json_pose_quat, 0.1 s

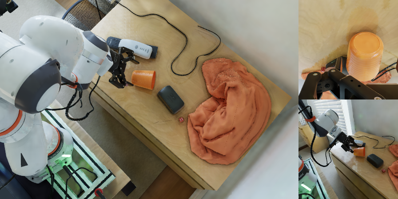R 402 -22 60, 37 -57 -74, 84 54 1, 89. Camera 163 -351 1281, 17 17 -97, 72 -69 0
{"arm": {"position": [0.402, -0.022, 0.060], "rotation": [0.320, 0.450, 0.816, -0.171], "gripper": 0.089}}

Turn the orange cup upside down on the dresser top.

{"arm": {"position": [0.411, -0.037, 0.036], "rotation": [0.317, 0.433, 0.828, -0.163], "gripper": 0.088}}
